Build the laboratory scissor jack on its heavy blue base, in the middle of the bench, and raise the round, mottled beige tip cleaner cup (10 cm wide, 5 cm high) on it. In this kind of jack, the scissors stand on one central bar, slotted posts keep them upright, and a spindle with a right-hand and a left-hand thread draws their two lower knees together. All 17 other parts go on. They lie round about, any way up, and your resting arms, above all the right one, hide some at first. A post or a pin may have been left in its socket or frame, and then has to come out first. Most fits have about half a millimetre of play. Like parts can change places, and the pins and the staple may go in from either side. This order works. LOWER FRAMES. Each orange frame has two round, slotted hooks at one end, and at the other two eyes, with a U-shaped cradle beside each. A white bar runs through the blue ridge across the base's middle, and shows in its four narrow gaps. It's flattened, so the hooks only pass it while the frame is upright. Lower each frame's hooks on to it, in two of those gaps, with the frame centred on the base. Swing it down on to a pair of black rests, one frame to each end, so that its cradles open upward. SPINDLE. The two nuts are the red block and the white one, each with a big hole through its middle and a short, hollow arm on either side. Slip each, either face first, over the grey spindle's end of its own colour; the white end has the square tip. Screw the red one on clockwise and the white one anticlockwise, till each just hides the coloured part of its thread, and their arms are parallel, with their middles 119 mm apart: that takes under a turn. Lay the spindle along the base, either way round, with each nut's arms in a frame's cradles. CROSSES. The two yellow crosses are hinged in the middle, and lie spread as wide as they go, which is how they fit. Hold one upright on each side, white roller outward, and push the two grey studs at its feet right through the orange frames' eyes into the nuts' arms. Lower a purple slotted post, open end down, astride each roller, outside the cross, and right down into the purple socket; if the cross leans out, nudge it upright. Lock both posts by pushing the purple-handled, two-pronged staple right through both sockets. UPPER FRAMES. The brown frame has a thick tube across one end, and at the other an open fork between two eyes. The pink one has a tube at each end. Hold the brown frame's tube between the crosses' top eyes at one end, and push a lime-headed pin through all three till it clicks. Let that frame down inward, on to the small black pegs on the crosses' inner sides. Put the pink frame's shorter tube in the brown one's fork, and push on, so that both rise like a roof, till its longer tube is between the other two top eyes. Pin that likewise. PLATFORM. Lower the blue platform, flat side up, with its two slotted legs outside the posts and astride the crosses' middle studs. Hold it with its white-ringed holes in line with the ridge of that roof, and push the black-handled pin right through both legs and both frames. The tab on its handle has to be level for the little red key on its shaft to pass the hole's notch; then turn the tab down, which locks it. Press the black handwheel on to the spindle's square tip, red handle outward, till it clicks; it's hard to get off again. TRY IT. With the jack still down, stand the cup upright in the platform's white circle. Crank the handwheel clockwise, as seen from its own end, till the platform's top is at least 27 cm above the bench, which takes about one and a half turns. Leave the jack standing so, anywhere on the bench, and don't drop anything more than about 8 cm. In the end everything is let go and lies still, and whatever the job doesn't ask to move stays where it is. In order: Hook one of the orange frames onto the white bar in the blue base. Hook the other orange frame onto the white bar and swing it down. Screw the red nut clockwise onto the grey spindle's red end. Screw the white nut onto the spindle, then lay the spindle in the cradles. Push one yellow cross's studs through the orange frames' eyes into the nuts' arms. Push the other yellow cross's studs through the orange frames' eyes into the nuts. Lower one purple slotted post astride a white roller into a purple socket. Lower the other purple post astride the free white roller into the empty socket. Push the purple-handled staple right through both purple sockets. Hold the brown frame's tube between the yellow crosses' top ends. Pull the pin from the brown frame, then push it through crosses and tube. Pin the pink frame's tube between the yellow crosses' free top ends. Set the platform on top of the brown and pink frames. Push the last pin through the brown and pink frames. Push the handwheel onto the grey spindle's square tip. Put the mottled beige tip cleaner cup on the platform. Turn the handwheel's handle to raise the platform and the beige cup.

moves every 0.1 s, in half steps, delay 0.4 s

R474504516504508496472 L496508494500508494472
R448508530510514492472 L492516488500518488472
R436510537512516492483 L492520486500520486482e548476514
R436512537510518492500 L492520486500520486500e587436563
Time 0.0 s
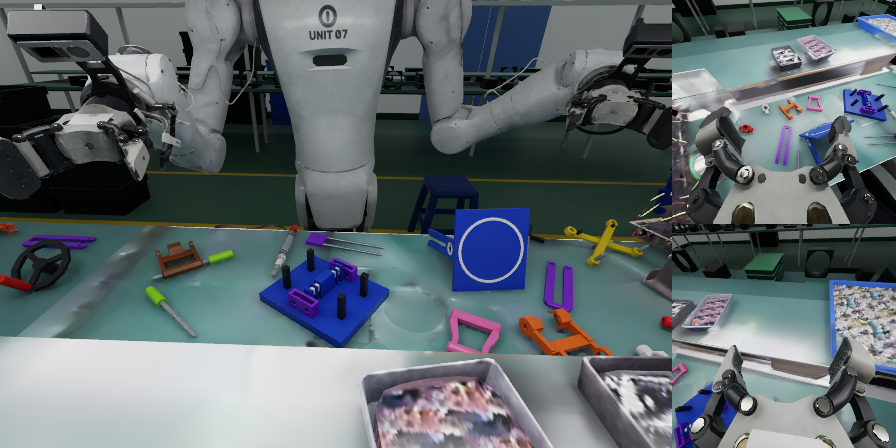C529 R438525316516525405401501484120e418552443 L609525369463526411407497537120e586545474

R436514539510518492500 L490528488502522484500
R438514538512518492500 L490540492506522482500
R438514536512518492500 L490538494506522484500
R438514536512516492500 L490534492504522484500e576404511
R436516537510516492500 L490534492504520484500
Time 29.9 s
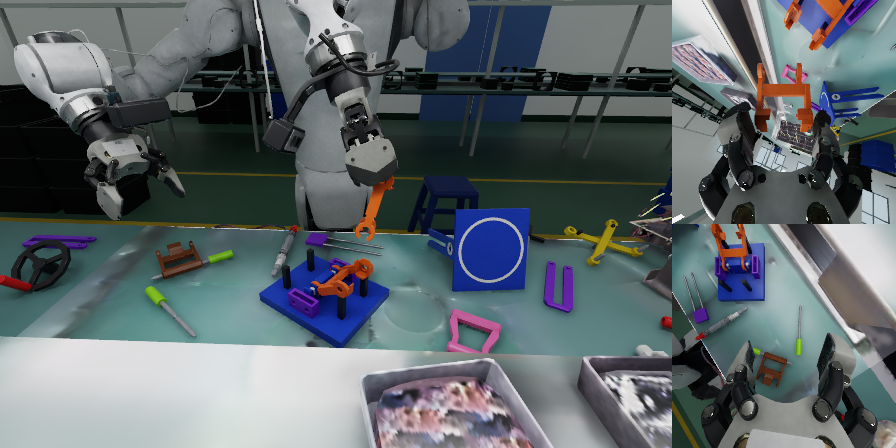C529 R434552358555573460442500419090e377523457 L516539352534587464519531593079e537431412

L450544514516528480490
L456544512514526482490e478566470
L464540508512520486490e494566464
L468540512512514490490
L480522506506508494490
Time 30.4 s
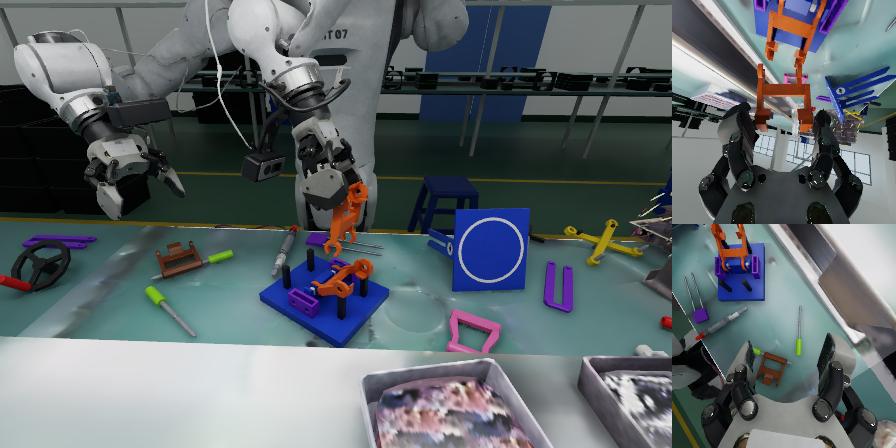C529 R434552358555573460442500419090e377523457 L505548355543584466547512588079e530443406

L490518502e506530484
L496520496500502500490e514532478
L492526504
L494518502502502500490
L494512498
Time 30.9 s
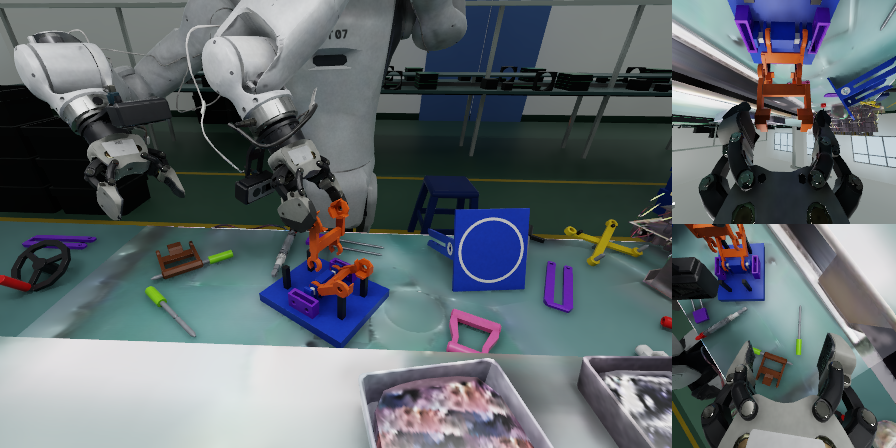C529 R434552358555573460442500419090e377523457 L500555356547581465558501582079e526455402

L496512498
L496512498e506520490
L496512498500502500490e506522490
L494512502
L496504500
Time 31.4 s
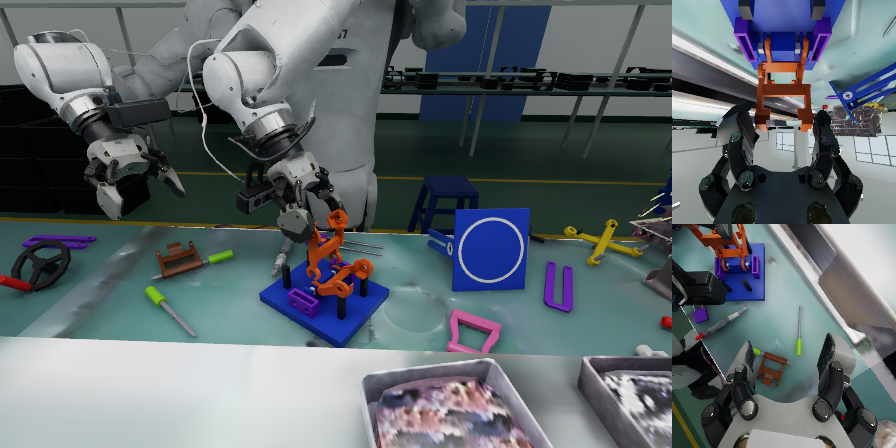C529 R434552358555573460442500419090e377523457 L500560357547582466559500581079e527460399

L496500498
L496498496
L498498498
hold
hold
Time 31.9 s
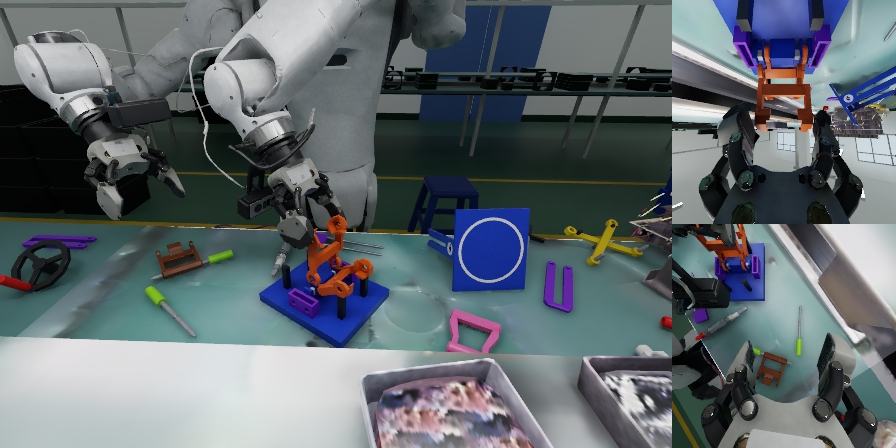C529 R434552358555573460442500419090e377523457 L499562357547582466559500580079e527462398

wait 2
L496504500
L494508502
L496508504
L500506502
L502510500
L500514500
L500514500
L500514500
L502510500e502516494
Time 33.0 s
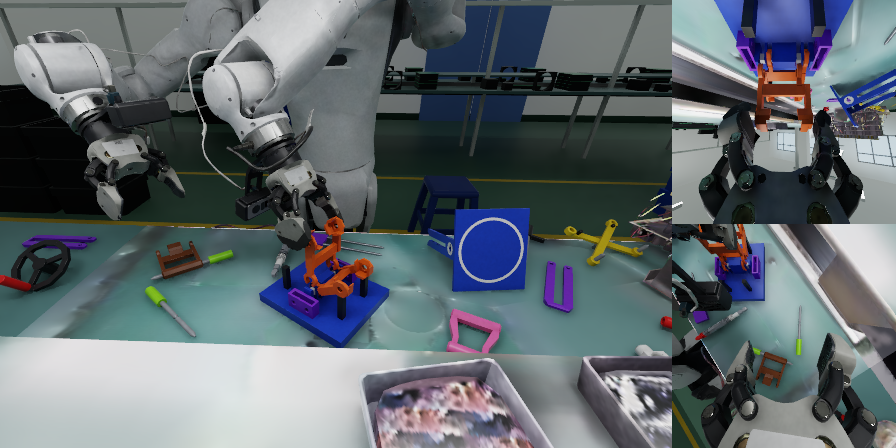C529 R434552358555573460442500419090e377523457 L498563357546582466559500580079e527463398

L500510500e502516494
L500514500
L500516500
L500516500
L500510500
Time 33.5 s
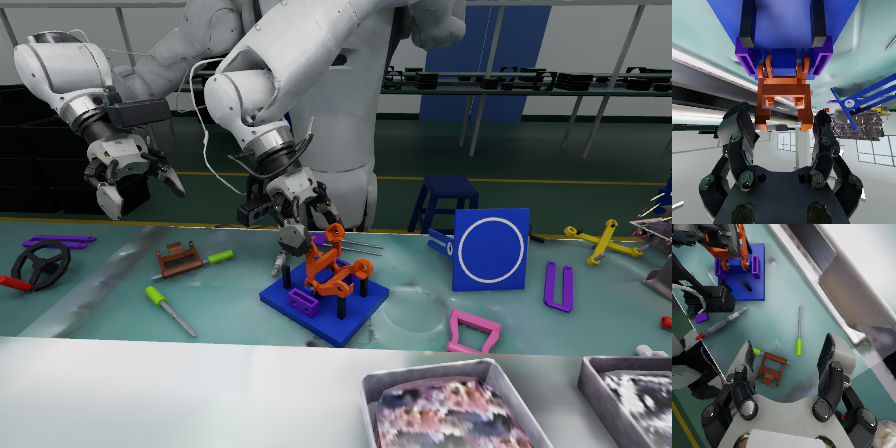C529 R434552358555573460442500419090e377523457 L498566357547581465560500580079e527466397

L500506500
hold
hold
hold
hold
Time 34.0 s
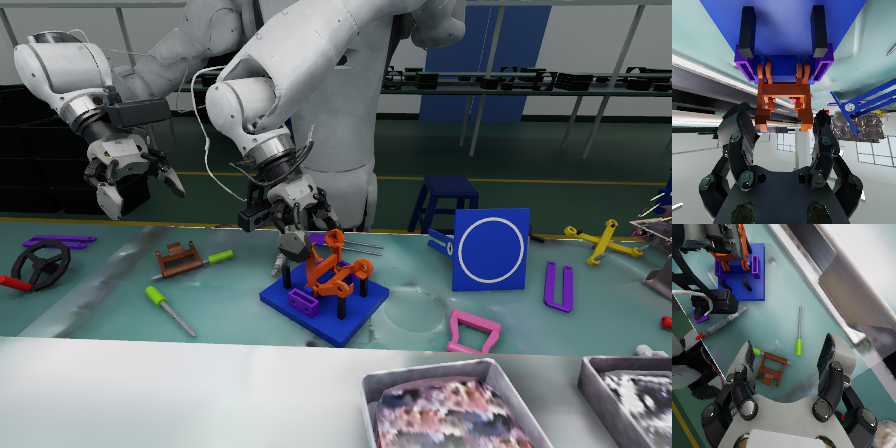C529 R434552358555573460442500419090e377523457 L498568357546582466559500580079e527468397

L496502504502498502507
L492502506504500504500
L488502508504500504500
L488502508504500504500
L492502506
L492504508502500504500
L490506510504500506500
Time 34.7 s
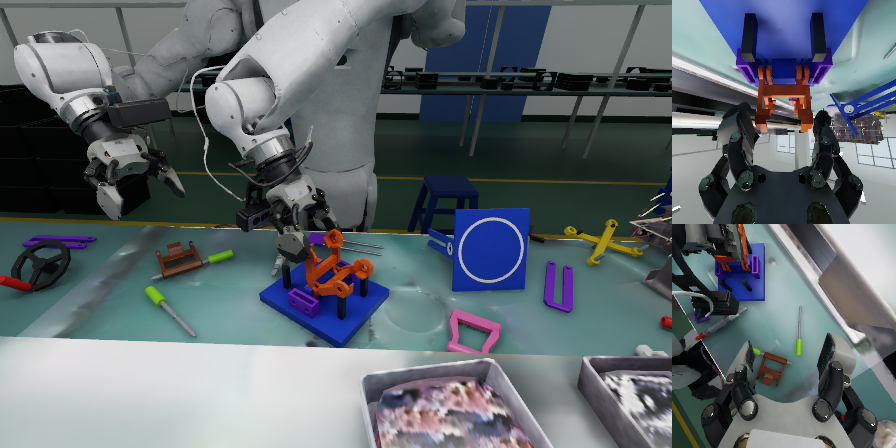C529 R434552358555573460442500419090e377523457 L497569358545583467559500581080e527468397

L490506510504500506500
L490506508504500504500
L492506508
L500500500500500500500
L500500500
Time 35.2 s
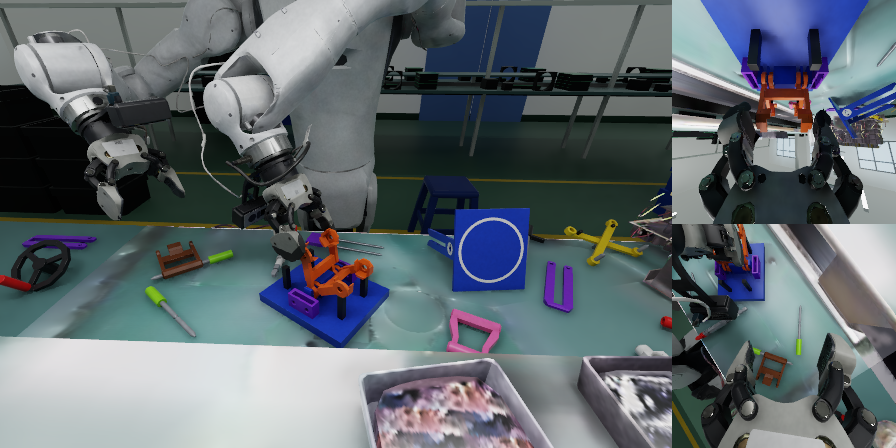C529 R434552358555573460442500419090e377523457 L495569359542585469559500581079e527468397

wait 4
L496506504502500502500
L490510506504500504500
L490512508504500504500
L490514508504500506500
L490516506504500506500
L494514502
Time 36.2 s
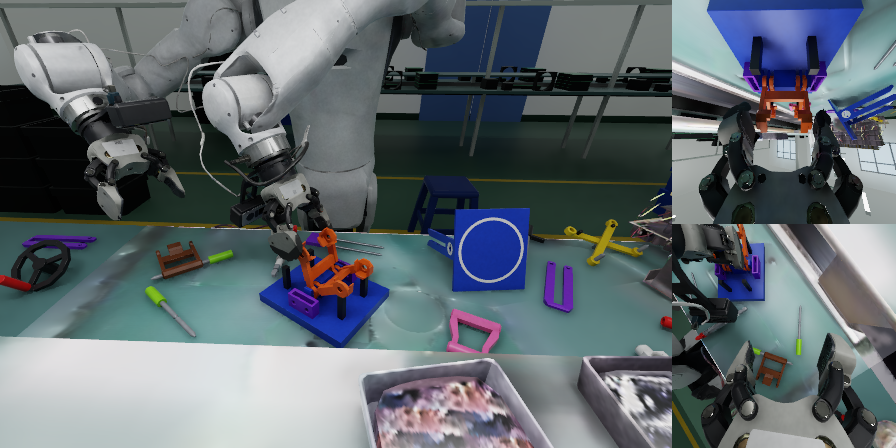C529 R434552358555573460442500419090e377523457 L494570360541586470560500580080e527469397

L496512502502498504500
L492512504502498506507
L496508502
L496508502502500504500
L492510504504500506500e512514492
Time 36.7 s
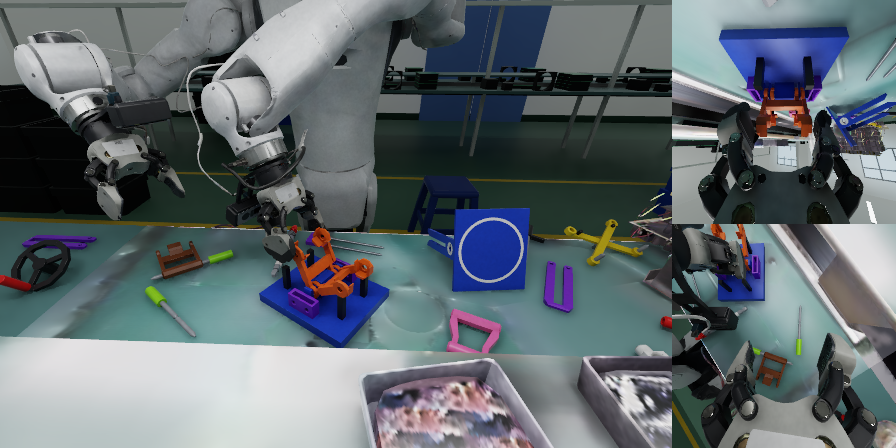C529 R434552358555573460442500419090e377523457 L491573363537589473560499580081e527470397

L496508502e510512494
L496510504504498504500
L494512504504498506500
L496510502
L498510502502500502500
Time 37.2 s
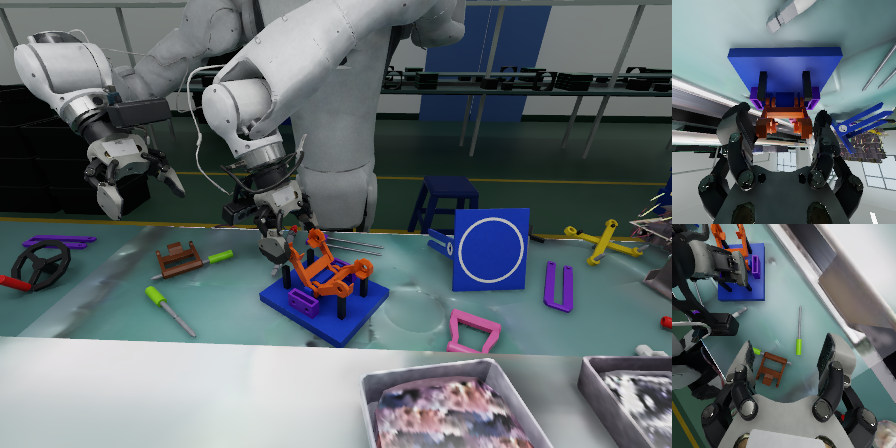C529 R434552358555573460442500419090e377523457 L488575364533591475560500580081e528472396

L496510502502500504500
L496510502502500504500
L498510502502500504500
L498510502504500504500
L498510502
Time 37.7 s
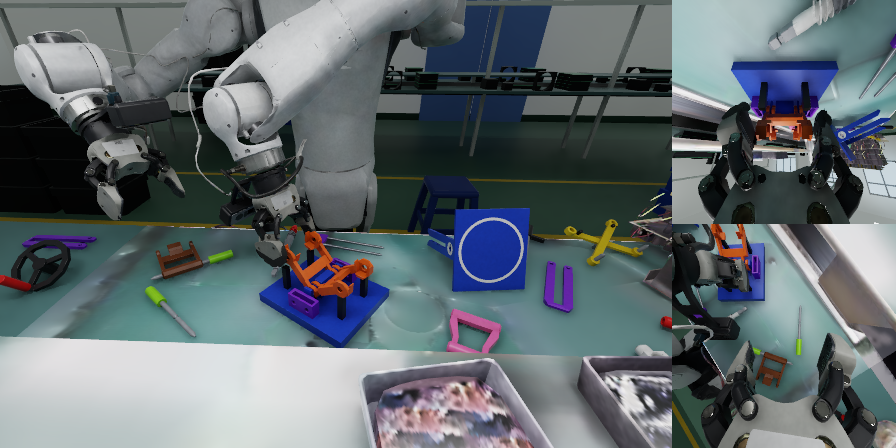C529 R434552358555573460442500419090e377523457 L486578366530593478560500580081e528474395

L500510500502498502500
L504506500
L506502498
L506502498
L506502498
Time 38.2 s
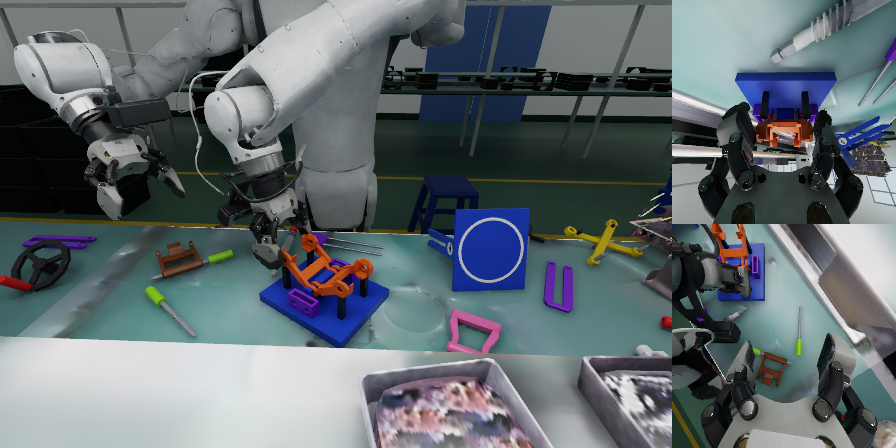C529 R434552358555573460442500419090e377523457 L484580367526594480560500580081e529475395

L506500498
L506500498
L506500498
L506500498
R488496528510502504460 L504500498500500500490
R476494556518504508460 L502500498
R472494558518504510460 L500500500
R476500562522504512476e470438522 L502500500500500500514
R477500566528504514488e470430516 L502500500500500500514
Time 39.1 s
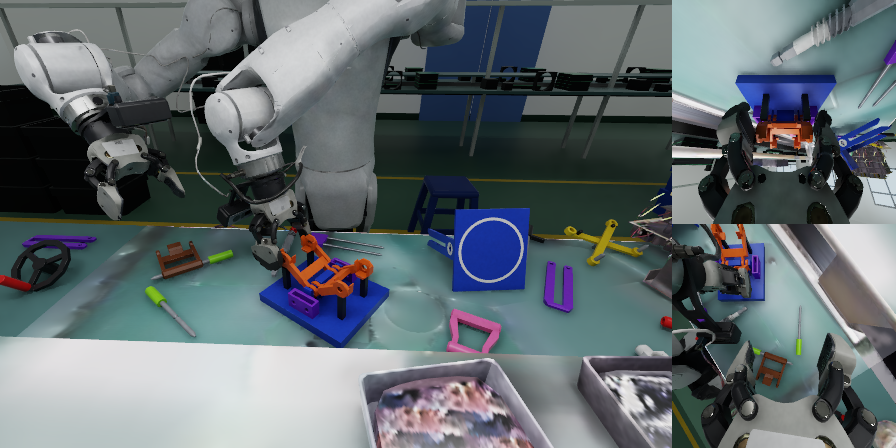C529 R434552360555575462442502419077e375521458 L484580367526595480560500580081e529475395

R482502548520502512500 L500500500500500500510
R488504548520504510500 L496480504
R493504566528508512500e486456506 L494458506
R503504564528508514500e482442498 L508440502
R508508560528506514500 L524434498
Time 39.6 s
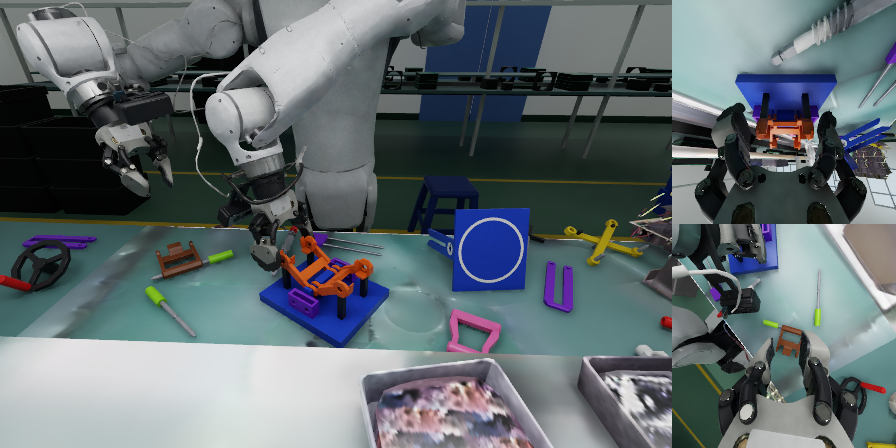C529 R428552375546586477438512422034e370509462 L484580367526595480560501580093e530474395

R508506546520504508500 L526444496
R516506538518506508500 L540462494e548472490
R528508540520510508500e490448476 L558474492502498500500e562478486
R532508542518508508500 L568478489
R516506526510504506500 L540486494
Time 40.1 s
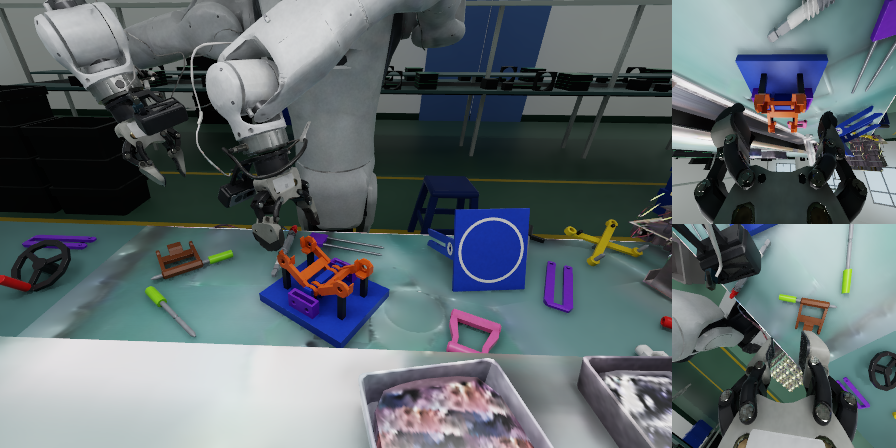C529 R428553390537593495431523431034e367500461 L487568367526595480559501580093e535466394

R526508524510506506500 L540488494500500502460
R542512530516514506500 L556486492500500502460
R548516538518512508500 L572482485500498500463
R526512524510506506500 L544488494502498500482
R528516520508508506500 L544490494502500500493
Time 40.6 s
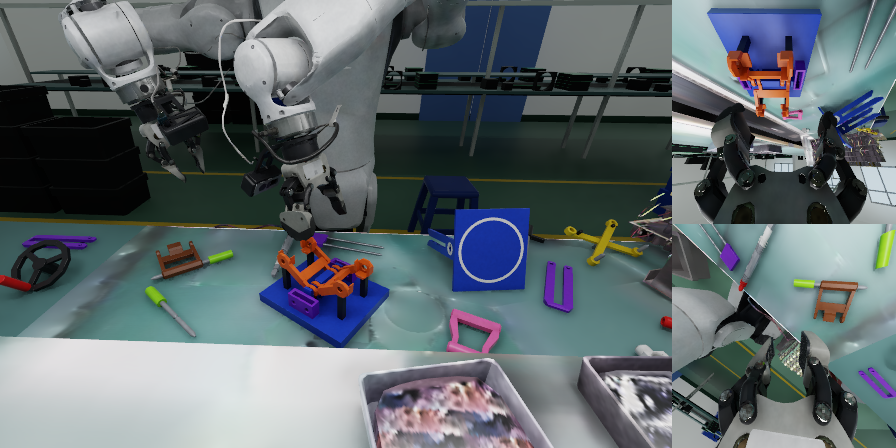C529 R435555398532595504424528442034e366490455 L500564365525595481559500581081e548460392

R548520518510518504500 L558490492
R554524524512518506500 L572486487500498500500
R532516516506508504500 L542492494
R530518512504508504500 L542492494
R542524506504520504500 L558492492500500502500
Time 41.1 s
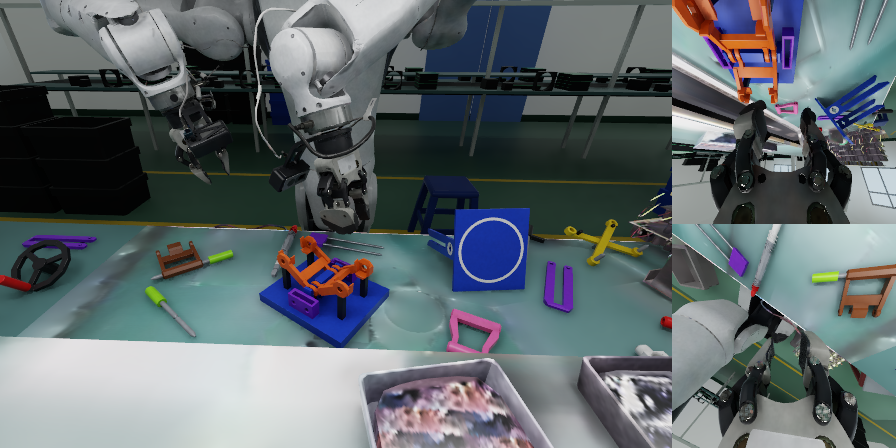C529 R446558403530595510416531456034e368475443 L515560362525595482558500581044e560457392

R548528510506520504500 L574490487
R530518510504510502500 L544494496
R524520502502512502500 L542496494502498500500
R532526496500520502500 L558496490
R536532498500522502500 L574496487502496502500
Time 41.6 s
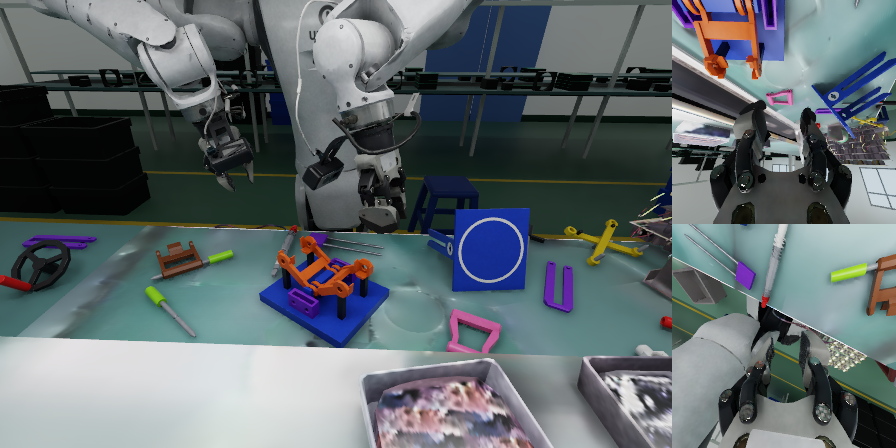C529 R457564405528595510409530472034e374469429 L530558359525595482557501582044e573454395

R522520502502512500500 L542498496e526486516
R520522498502512500500 L542498494e522484516
R524532486498520502500e526510462 L558496488
R528538488500522502500e532512456 L574498487
R514524496500512502500 L544500496
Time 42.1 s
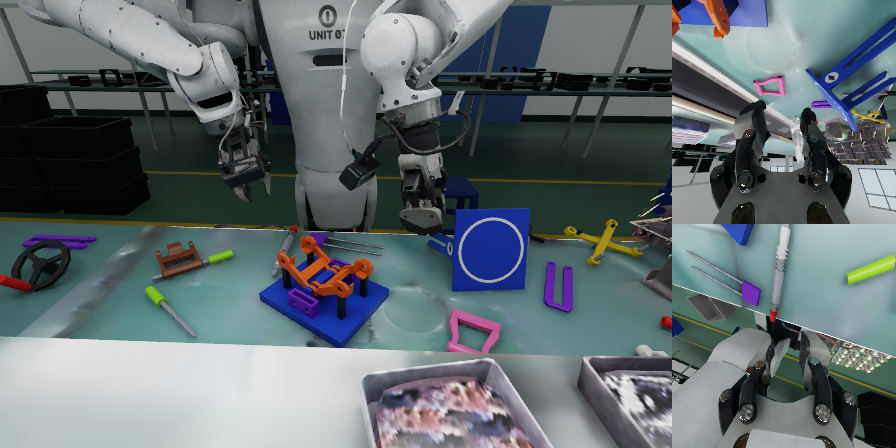C529 R463570405528596507405529486034e379473419 L543558357524596484555500583044e585454398

R516526488500512502500 L542502496
R526536476498520502500e536512460 L556504492502498502500e526488520
R530544474498522502500e546512452 L572506489e528488524
R514528486500510502500 L548498490
R504510498 L546502492
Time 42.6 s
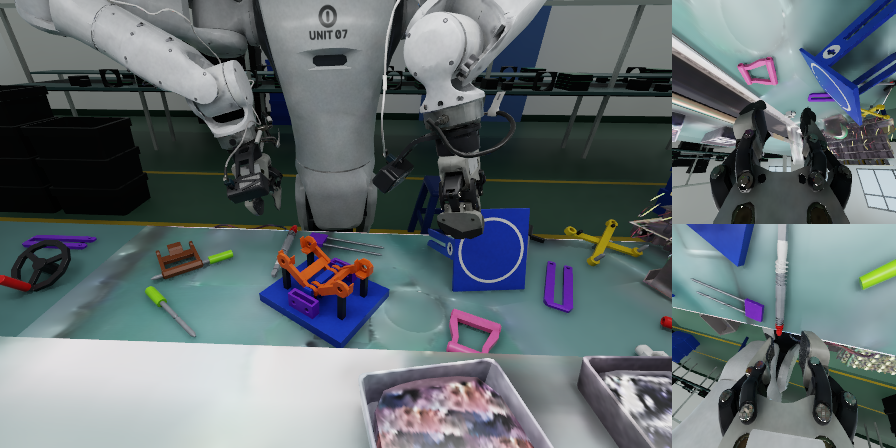C529 R469577402527596501404527501034e384476412 L556558354524595483556500583044e593453403

Re518474488 L558506490
Re522468486 L574510487500496502500e520492520
R494500496 L544506496e494476508
L548502490
L558508486500498500500
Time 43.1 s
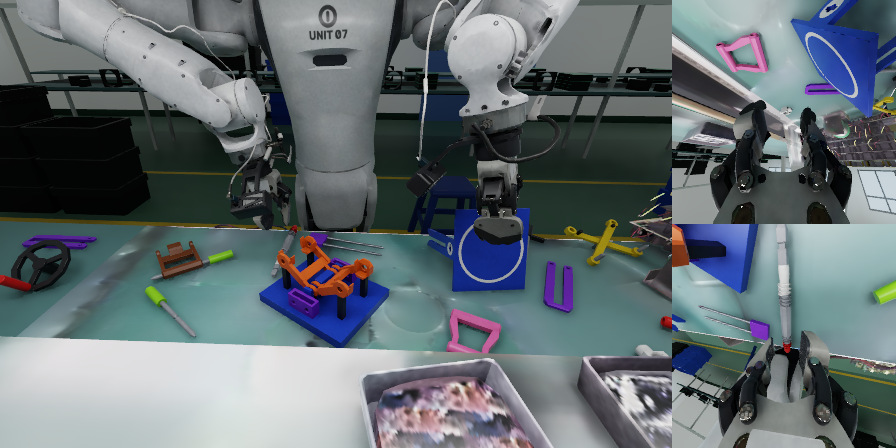C529 R473582399528596499404527511034e390477406 L570559351524596484555500583044e599453407

Re518476492 L574512487
Re520474490 L544508494e492486502
R496500498 L544510494e484480496
L560508486
L576516487500496498500
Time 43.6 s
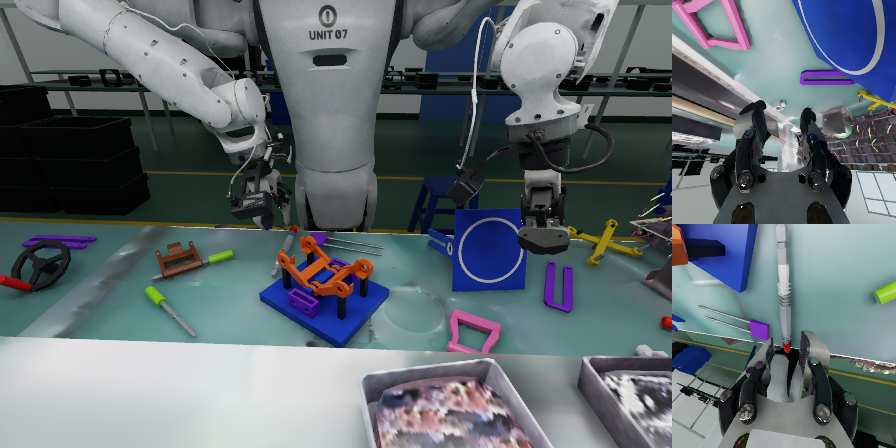C529 R473582399527596499404527510034e392474404 L585562349523596484554501584044e602452410

L544512494
L544514494e484492492
Re510486496 L556516488502500502500e482492488
Re512486496 L576516485
L546510492
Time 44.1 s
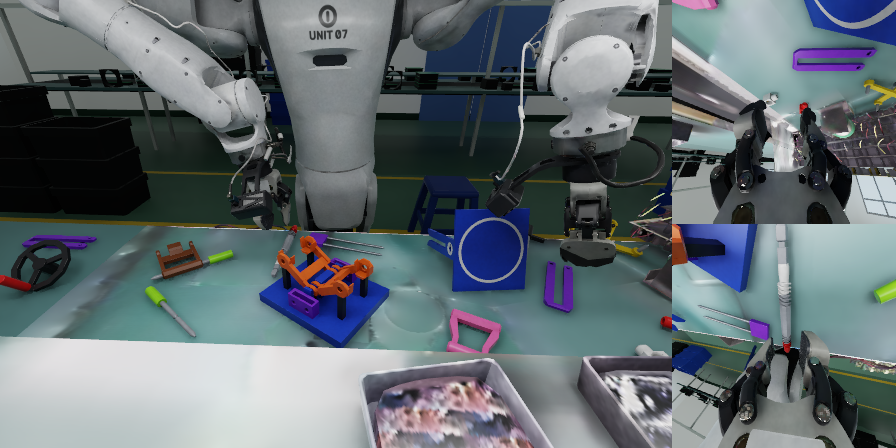C529 R472582398527596498404527510034e394472403 L598565347524596486552500585044e603452411

L544516496500496500500
L556520490e496514490
L572526489e496522486
L546514492
L544516494502498500500
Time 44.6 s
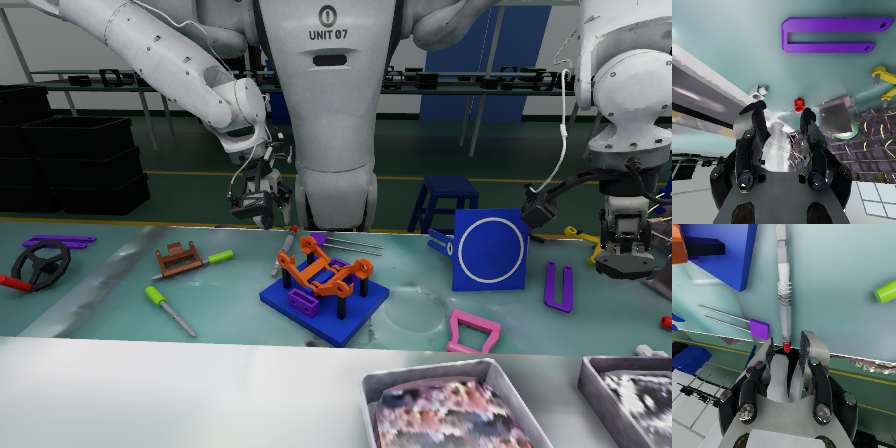C529 R472582398526596498404527510034e395470403 L610569344522596486553500585044e602453409

L554524488
L566526489
L544518496500496500500
L534516496
L530518494
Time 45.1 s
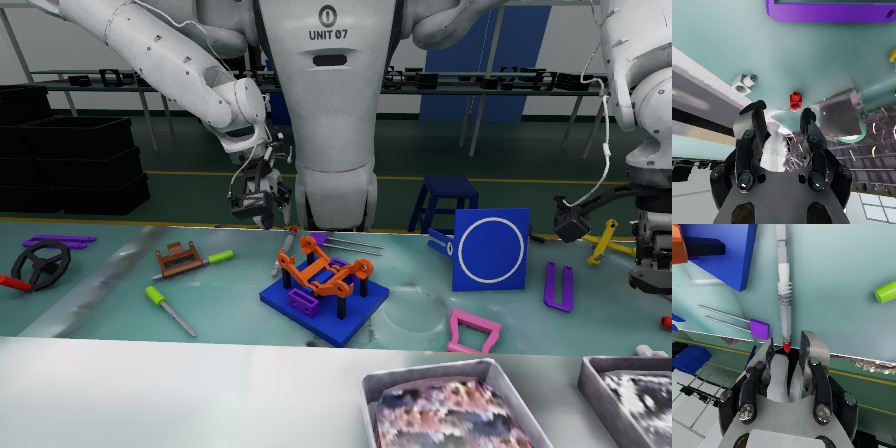C529 R473582398527596498404527510034e396470403 L624574341522597487552500586044e602458407

L530518494
L524514496
L518510496
L514508496
L512508496
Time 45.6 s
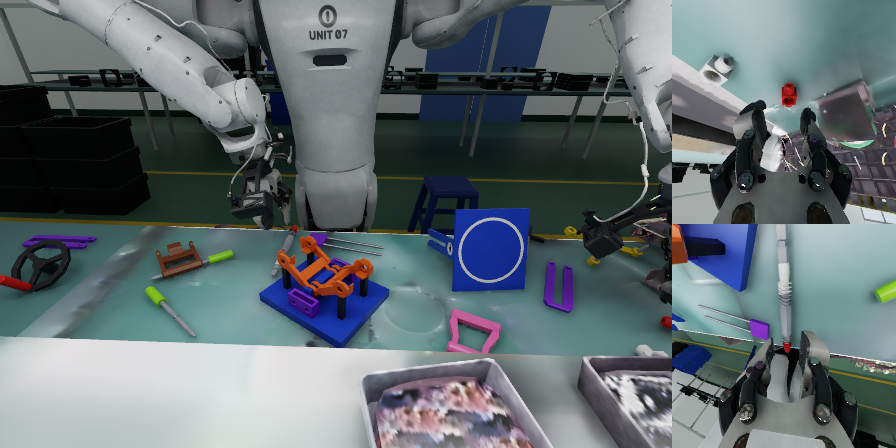C529 R473582398527596498404527510034e396470403 L633579340522597487550500587044e603464405

Re506492498 L510508496
Re506492498 L510506496
L508506496
L506504496
hold
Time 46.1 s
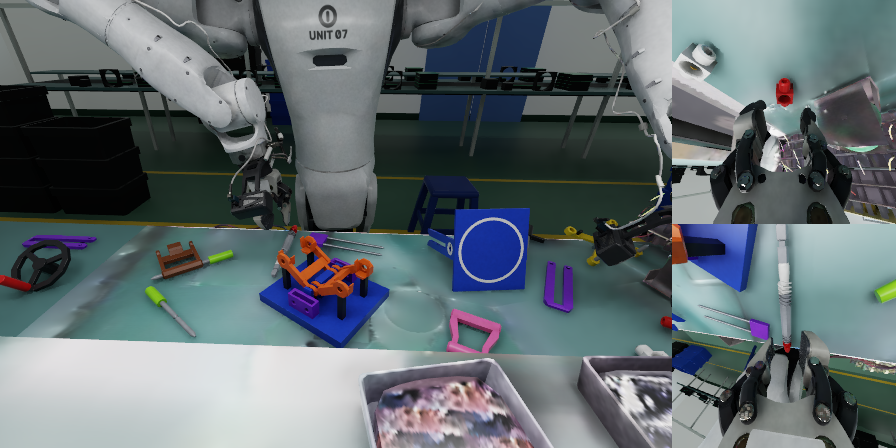C529 R473582398527596498404527510034e396470403 L638581339522597488550500587044e603468404

hold
hold
hold
hold
hold
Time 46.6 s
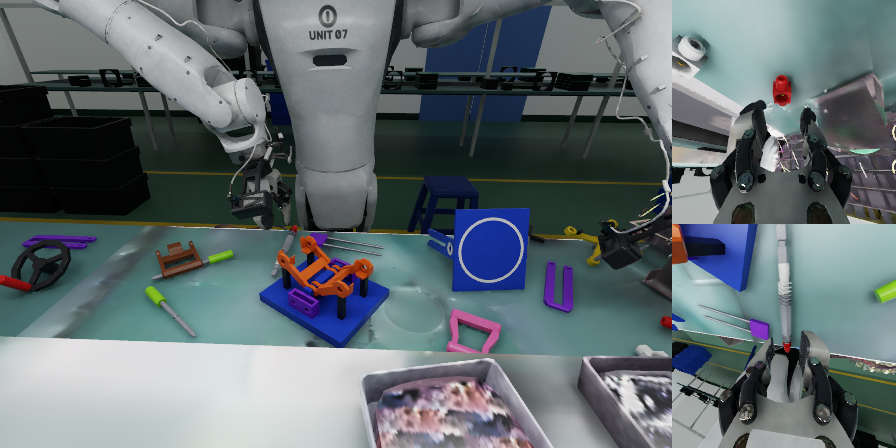C529 R473582398527596498404527510034e397469402 L639582339522597488550500587044e603470404

hold
R504514498502500516500 L502524498
R510526496502500530500 L504544498502498502500
R516516496500498518500 L502536502
R516516500502498516500e572490469 L504530500
R510522498502500524500e594484467 L504532498
R510520492500496522500 L504532500
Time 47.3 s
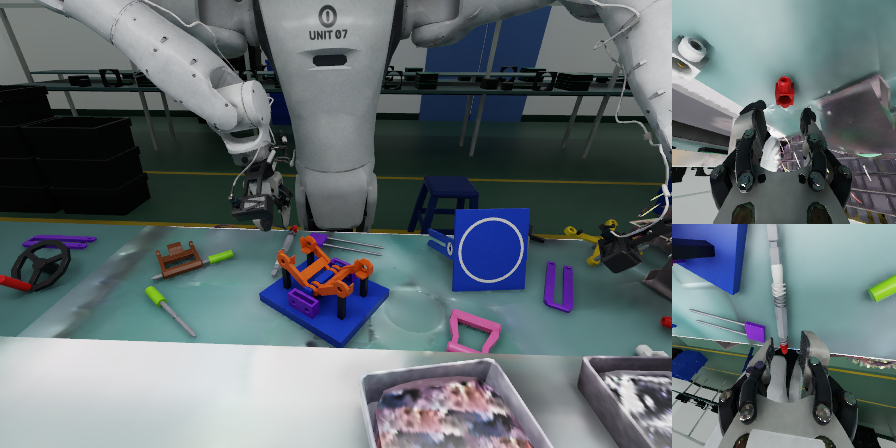C529 R472585398515599499402515511034e403469399 L639586338522597488550500587044e602473403

R506520496500498510500 L502518500500500500490
R506518498e538492494 L500506500500500500490
R502516502e536486496 L500502500500500500494
R494514498
R498514498 L500502500
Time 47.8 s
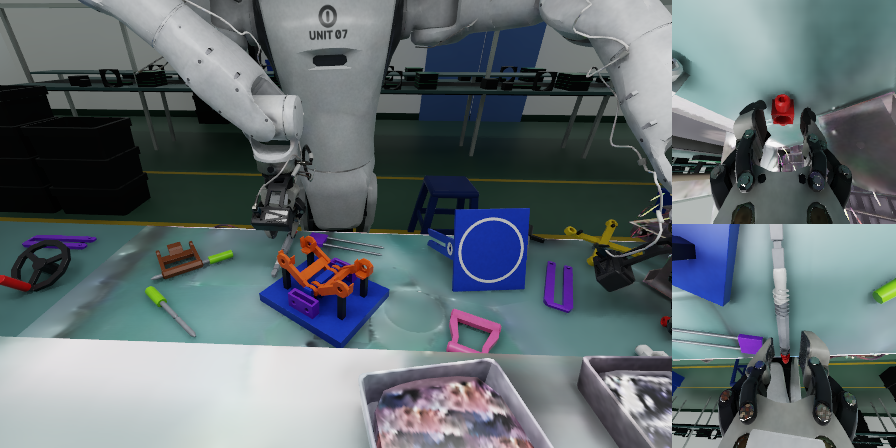C529 R475590397501600500401500510034e420468392 L640593338522597488550499587040e600480401

R500514500 L500502500
R500510502e520496498 Le490498492
R500508502500500500490e520492498 Le488496492
R498506498500500502490 L504498500
R498504498500500502494
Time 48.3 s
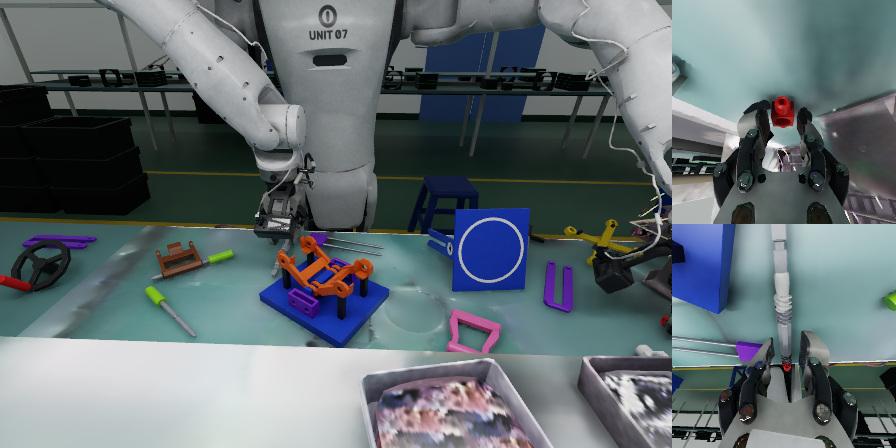C529 R475593397501600500401501511034e425468391 L640593338522597488550499587035e600481401

hold
hold
hold
hold
hold
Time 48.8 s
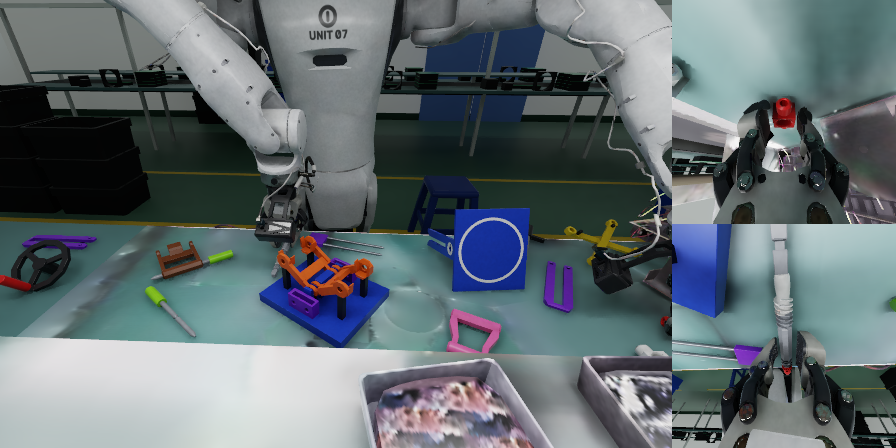C529 R475594397500600500401500510025e428468390 L640593338522597488550499587035e599481400

hold
R500500500500500500475 L500500500498500500465
R500500500500500500476 L500500500500500500465
R500500500500500500485 L500502504500500500471
R500500500500500500485 L502502502500500498471
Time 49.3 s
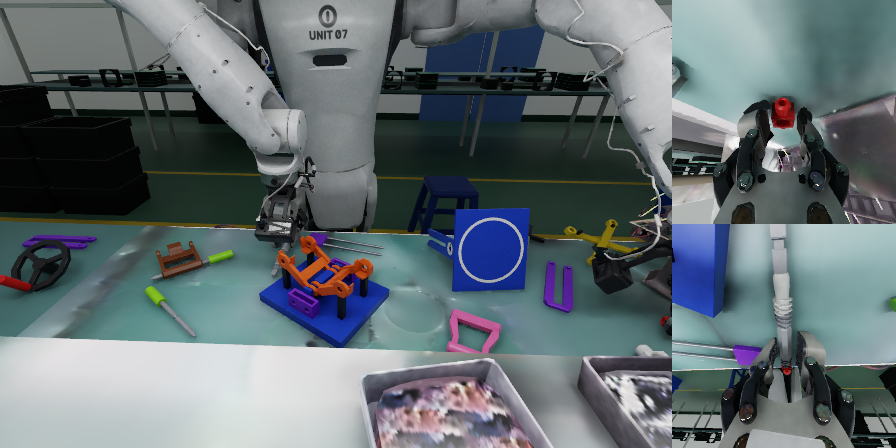C529 R475595397500600501401500510025e428468390 L640593338522597488550499587035e599481400

R500500500500500500485 L500502502500500500471
hold
hold
hold
hold
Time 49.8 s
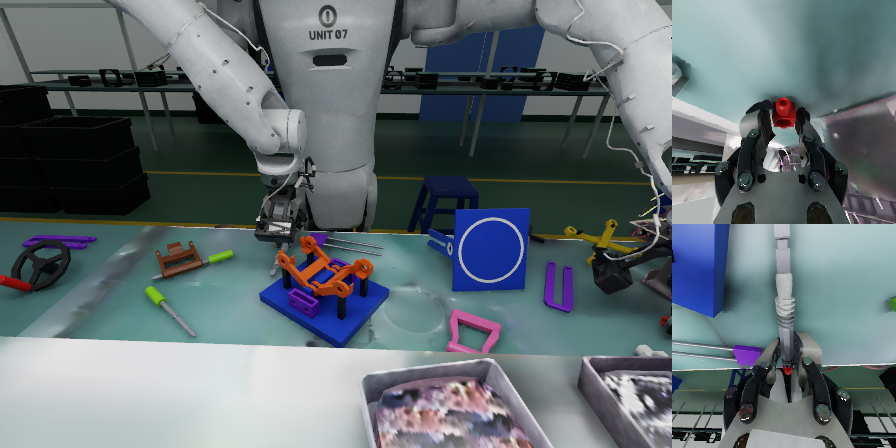C529 R475595397500600501401500510016e427466391 L640593338522597488550500587030e599478401

R504460498500502498490 L494462502498498502490
R506420496500506496490 L488424504496494504490
R522408484500516486490 L466414502488486508490
R532416476498526478490 L442430506480478514490
R534428472498530476490 L426442513480474518490
R534434472498530476490 L424444513482474520490
R534440472498530476490 L422444511484474520490
R534442472498530476490 L422444513486472520490
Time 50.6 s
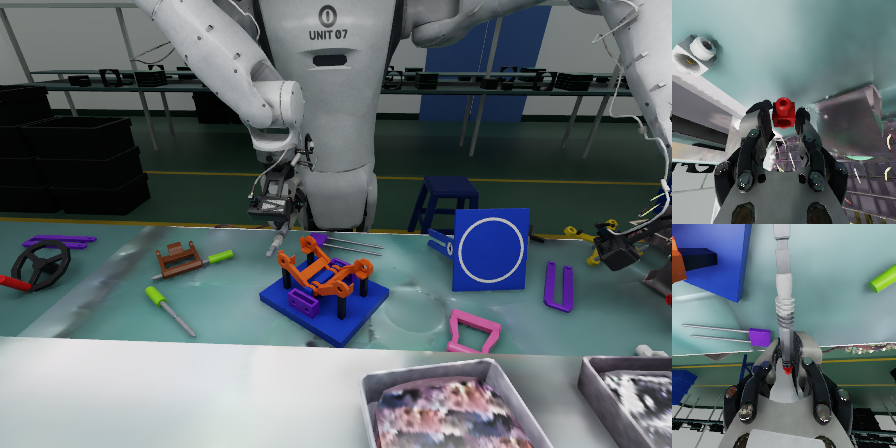C529 R478579396508600501403507522016e420458395 L634580340518597482540509591030e604466407

R530450476498528478490 L426448513488474518490
R528456478498526480490 L432454513492478516490
R522466484500518486490 L446464508494484514490
R522468482500518486490 L448464506496484514490e518496532
R524466480498522482490 L442462510496480514490e518496532
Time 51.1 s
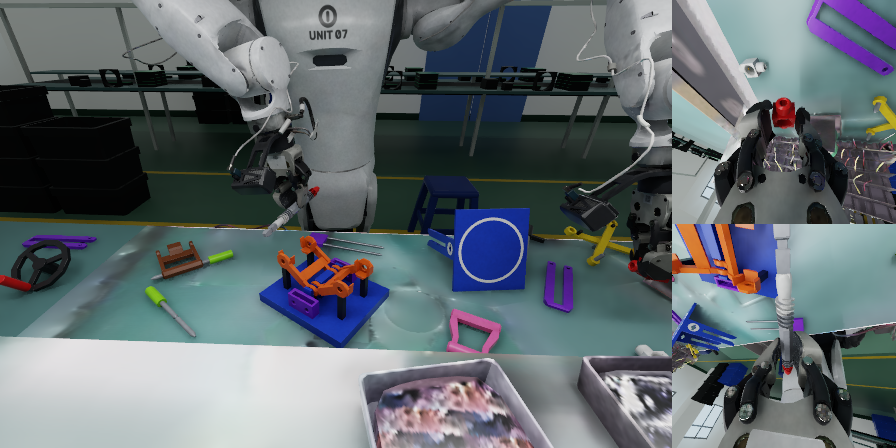C529 R486565390527596496416526548016e409454401 L616567344508596473512526596030e612454419

R520470482498520484490 L442464508496482514490
R520472486500518486490 L444464508500484514490
R524472482500520484490 L440462510502482516490
R522474482498520484490 L444464508500484514490
R520478484498520486490 L444464508502486514490
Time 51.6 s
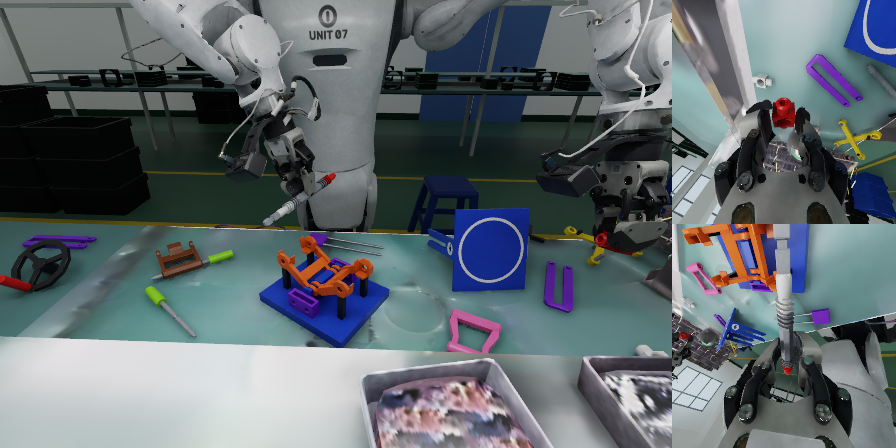C529 R491558385539592490431536562016e403454404 L602559347501596471491529595030e615451427

R522478486500520484490 L438464512506484516490
R522478486500518484490 L440466510506486514490
R522482486500520486490 L442468510508488516490e496494502
R524482486500522484490 L438466512510488518490e496494500
R522484488500518484490 L440468510510488516490
